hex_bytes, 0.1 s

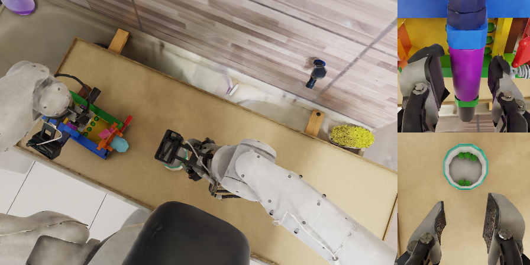R -24 875 127, -50 84 23, 40 -1 92, 39. L -321 936 242, 1 100 1, -85 0 53, 42. Camera 1060, 0 98 21, 100 0 0

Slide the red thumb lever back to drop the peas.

800800800800800800AAC7F38037FA7FF7F87FF9D2
